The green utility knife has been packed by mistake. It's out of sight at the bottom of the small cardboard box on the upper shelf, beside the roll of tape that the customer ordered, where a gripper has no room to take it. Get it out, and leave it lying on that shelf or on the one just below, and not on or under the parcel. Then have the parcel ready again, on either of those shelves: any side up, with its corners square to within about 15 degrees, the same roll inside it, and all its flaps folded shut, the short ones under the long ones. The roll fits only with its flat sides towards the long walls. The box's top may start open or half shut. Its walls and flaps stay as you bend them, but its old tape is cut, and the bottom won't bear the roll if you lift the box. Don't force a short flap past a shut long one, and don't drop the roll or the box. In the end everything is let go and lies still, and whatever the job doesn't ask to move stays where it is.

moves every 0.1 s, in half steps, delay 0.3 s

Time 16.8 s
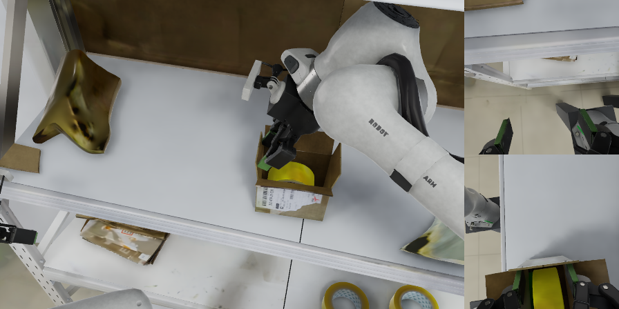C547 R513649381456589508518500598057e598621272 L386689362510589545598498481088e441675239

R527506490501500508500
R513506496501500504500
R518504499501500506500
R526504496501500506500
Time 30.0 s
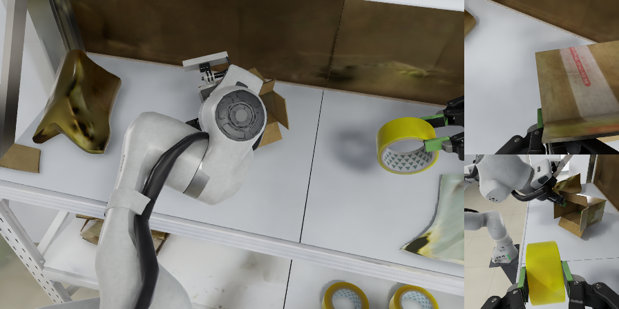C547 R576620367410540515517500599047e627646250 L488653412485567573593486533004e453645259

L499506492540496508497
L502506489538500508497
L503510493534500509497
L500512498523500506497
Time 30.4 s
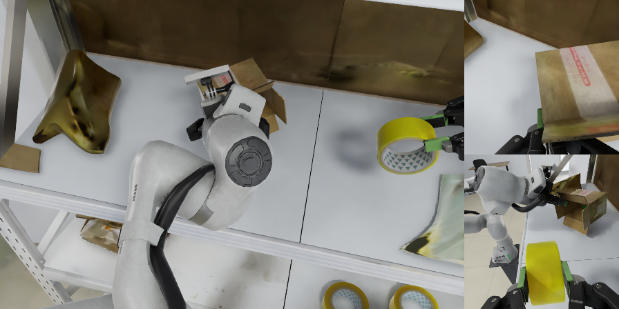C547 R576620367410540515517500599047e627646250 L488652414481548585593480532004e458656253

L500508498524500508497
L502506500530500511497
L500510500539498516497
L498510500539496516497
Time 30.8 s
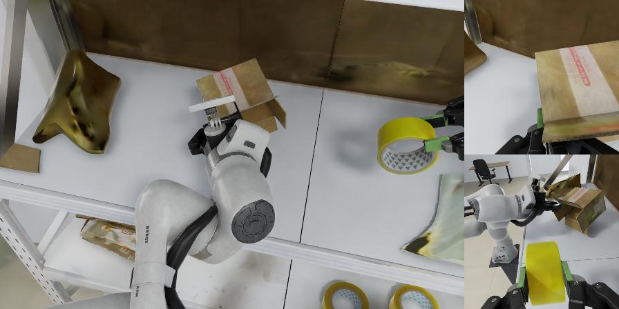C547 R576620367410540515517500599047e627646250 L488654412479528594594479527004e461671246

L500506502521498507497
L500506502
hold
L502502502
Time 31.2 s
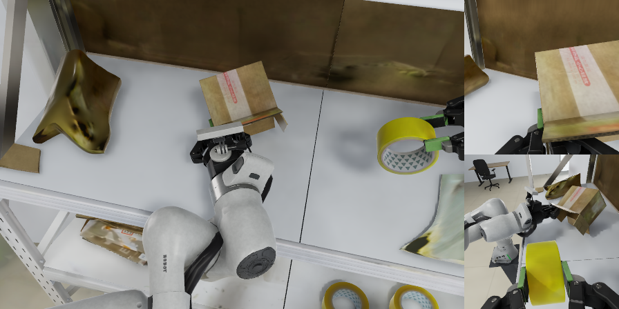C547 R576620367410540515517500599047e627646250 L488655411477502597596481523004e467687245

hold
hold
hold
hold
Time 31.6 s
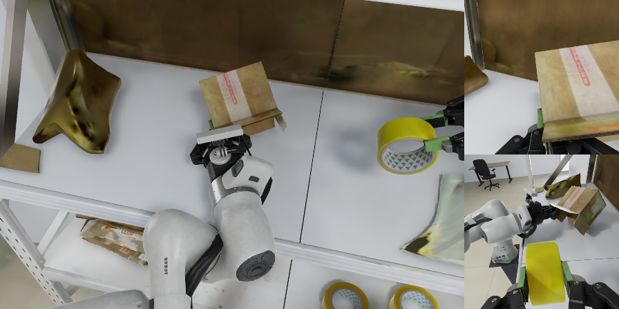C547 R576620367410540515517500599047e627646250 L488655411477502597596481522004e468689245

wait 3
L499498496502498512497
L500496490502498522497
L497494484504496526497
L495498481504496524497
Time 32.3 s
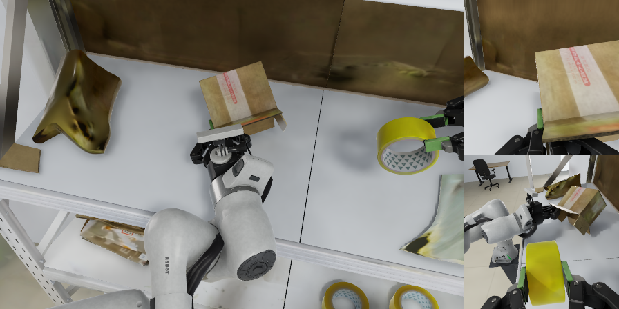C547 R576620367410540515517500599047e627646250 L488655411477501597596483523004e468690245

L496502487502498514497e482506489
L498502488505500505497e482504491
L498502488507500505497
L498502486511500504497
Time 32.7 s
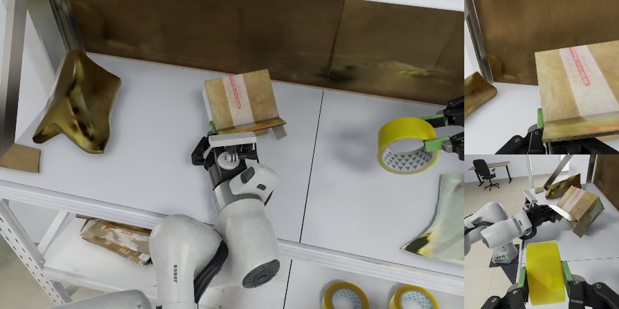C547 R576620367410540515517500599047e627646250 L488654409475495597597499525004e467694244

L496502488512500502497
L497504492511500502497
L497502496509500503497
Le493500497
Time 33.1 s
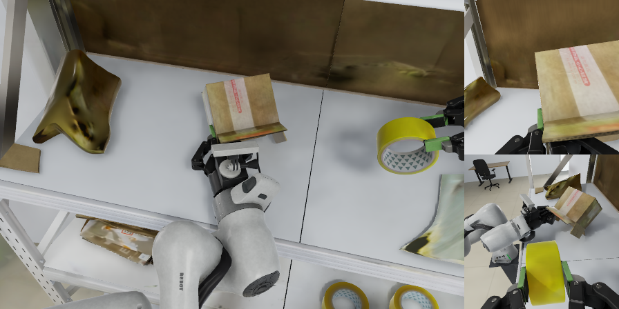C547 R576620367410540515517500599047e627646250 L488655407475488596597500526004e466699243

Le493488495
hold
hold
hold
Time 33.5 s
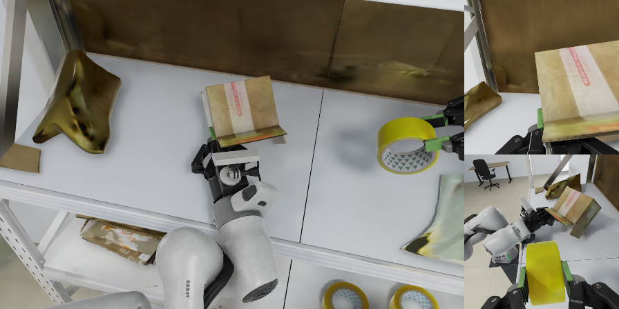C547 R576620367410540515517500599047e627646250 L488655406475484595597501526004e466703243

hold
hold
hold
hold
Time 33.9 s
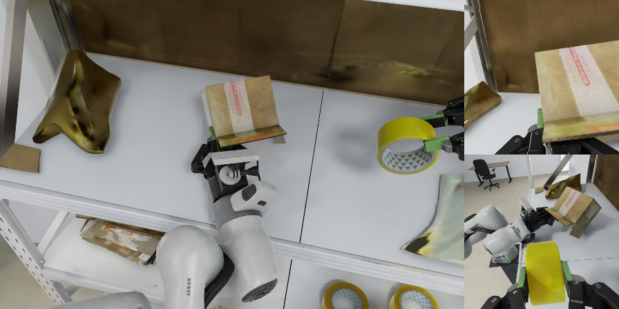C547 R576620367410540515517500599047e627646250 L488655406475484595597501526004e464701243

L497498482
L497496468504502499497
L493496461
L493500469e450500482
L495500483502498502497e465484485
L498498488
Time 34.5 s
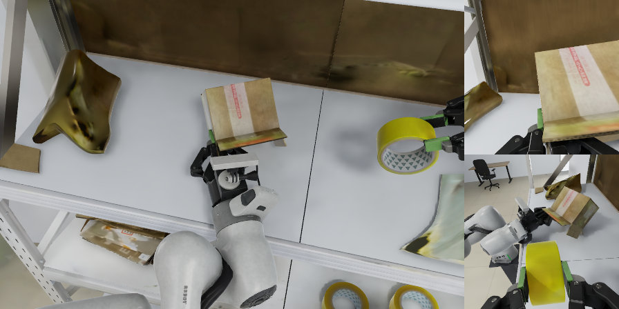C547 R576620367410540515517500599047e627646250 L488654402476483595597500525004e461702241

L498498488504500501497
L498498486506500501497
L497500484509500503497e475502494
L499502484508498501497
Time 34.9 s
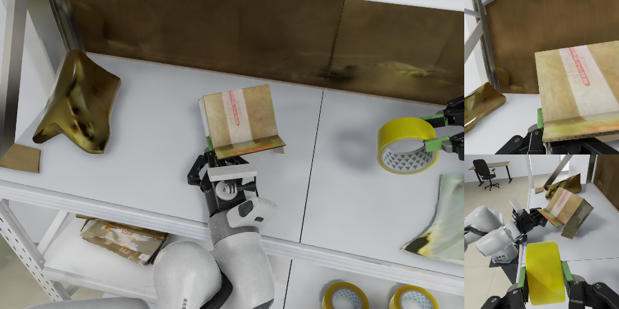C547 R576620367410540515517500599047e627646250 L487654398476481595597500525004e453703238

L500500490
hold
Le500484498
Le498484498
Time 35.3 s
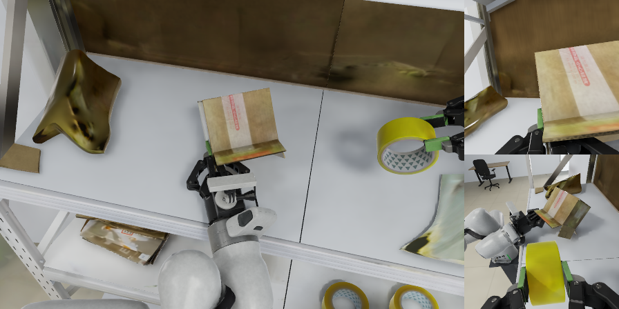C547 R576620367410540515517500599047e627646250 L486654395476476594597500525004e449704237

hold
hold
hold
hold
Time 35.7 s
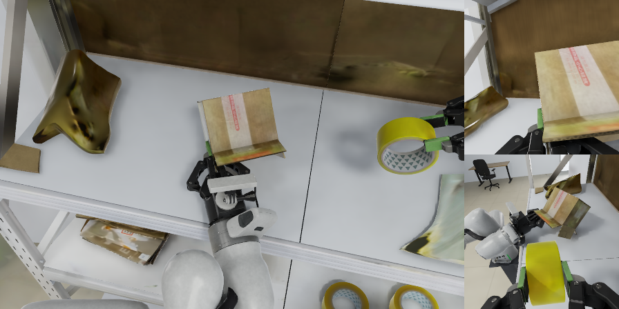C547 R576620367410540515517500599047e627646250 L487654395475476594597499525004e448702237

hold
hold
hold
hold
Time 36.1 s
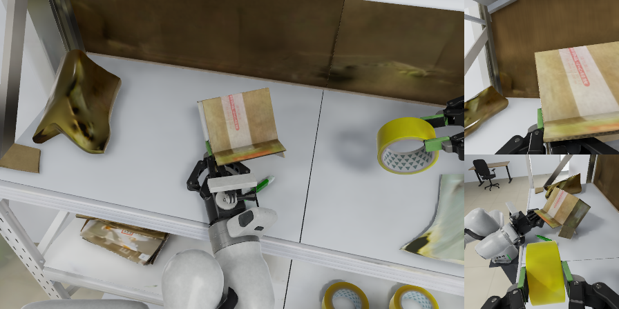C547 R576620367410540515517500599047e627646250 L486654395475476594597499525004e448702237

hold
L501494508483502497497
L505486515466502493497
L505482519456502491497
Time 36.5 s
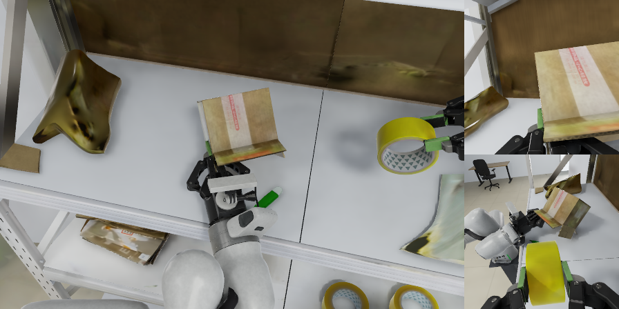C547 R576620367410540515517500599047e627646250 L486654395475475594597499525004e448700237

L509482517458500491497e455350522
L510486513462500492497e454372530
L509488515462502492497
L509490515462502492497
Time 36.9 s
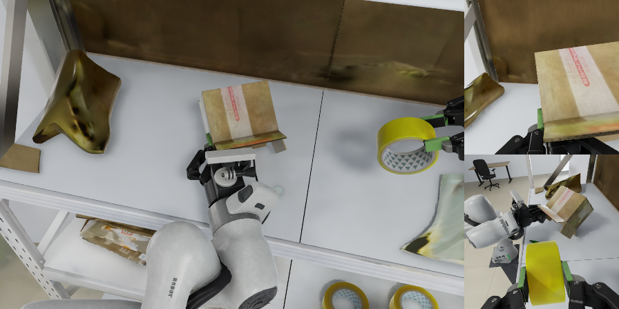C547 R576620367410540515517500599047e627646250 L487651399476502597597500524004e443678239

L508494513462500492497
L510498513460500490497
L510500513460502490497
L510504511460502490497
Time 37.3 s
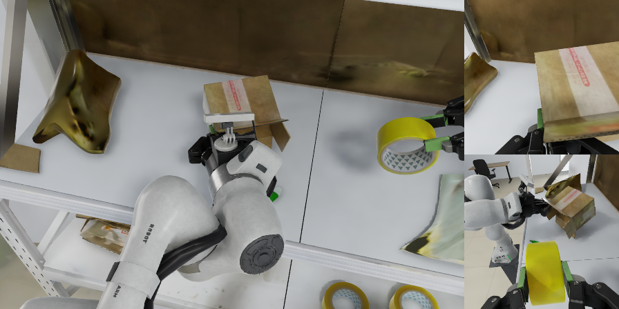C547 R576620367410540515517500599047e627646250 L489650401477527594597501524004e436658246

L511508508462502490497
L510508509462502492497
L510510509462502492497
L511504506460502490497
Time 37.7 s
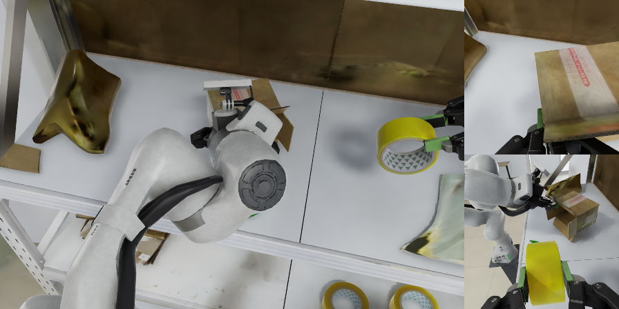C547 R576620367410540515517500599047e627646250 L490651404480554582597500523004e432642257

L511498504460502490497
L511492504460502490497
L511490504462502490497
L511486502462502490497
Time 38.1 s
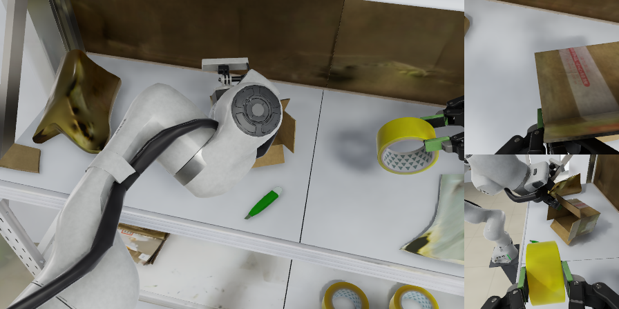C547 R576620367410540515517500599047e627646250 L492653405485576563597501523004e431631270

L510482500462502490497
L512480498462504492497
L512482498462504492497
L510486498460502490497
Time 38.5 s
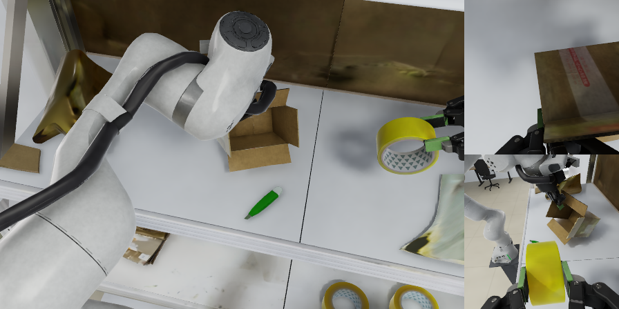C547 R576620367410540515517500599047e627646250 L494652405490591539598501522004e433623285

L510486498460500490497
L508488499462502490497
L510490496462502490497
L509494494462502490497
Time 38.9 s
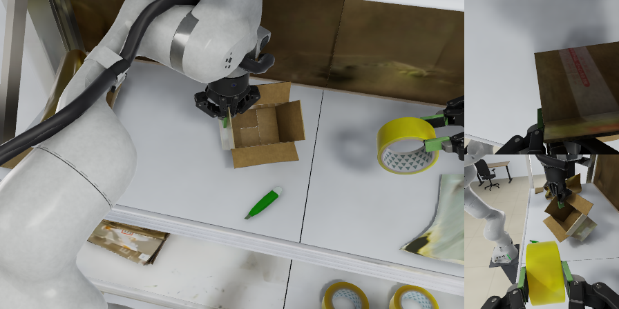C547 R576620367410540515517500599047e627646250 L495650405496599511598501521004e435618302

L510496496462502492497
L511500494462502492497
L509502492462500490497
L509506494462500490497
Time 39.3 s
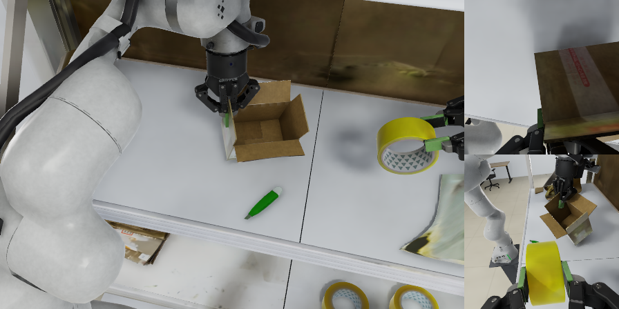C547 R576620367410540515517500599047e627646250 L497649403502598479598502519004e437617322

L507510495462500490497
L508516497472500492497
L504522501483500495497
L502520500491500495497
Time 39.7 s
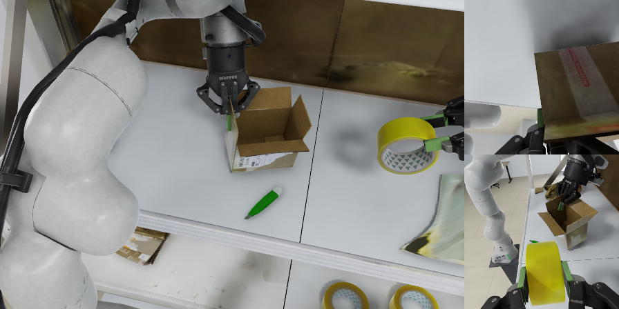C547 R576620367410540515517500599047e627646250 L498651401507589455598502518004e439619335

L502520498493500495497
L503514504
L503504504
L505502503500500500526
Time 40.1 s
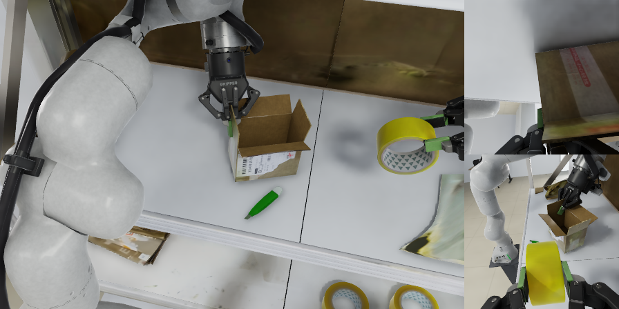C547 R576620367410540515517500599047e627646250 L499656401509583444598502518004e439621341

L503502504500500500526
L503502504500500498523
L500498502502500498513
hold
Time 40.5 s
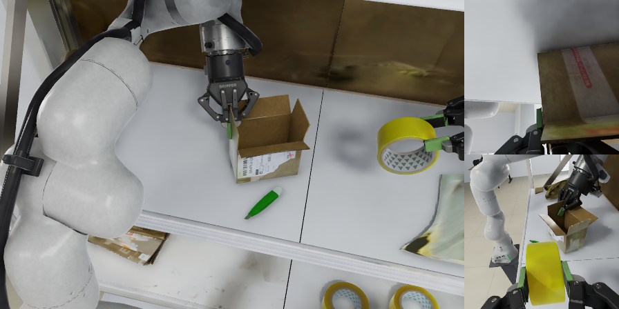C547 R576620367410540515517500599047e627646250 L499657401509582443598502518011e439621341

hold
hold
hold
hold
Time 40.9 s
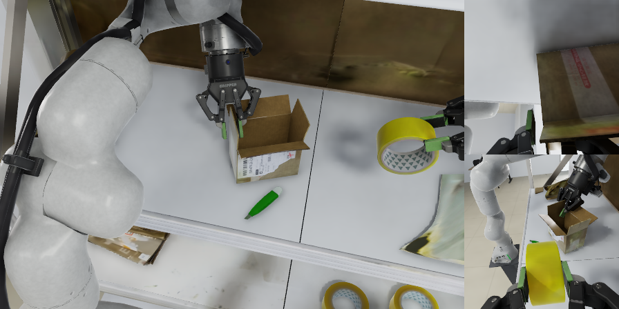C547 R576620367410540515517500599047e627646250 L499657401510582444598501518030e439621341

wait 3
L498472514
L496446527
L493436532
L495442531
